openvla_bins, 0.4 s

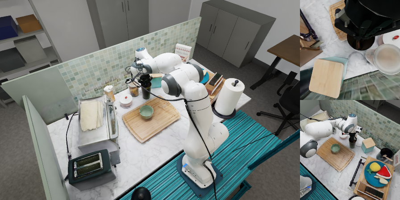R -32 -100 1391, 9 63 77, -96 27 -11, 4. Camera 1100, 0 -65 -76

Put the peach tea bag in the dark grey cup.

128 128 128 128 128 128 0
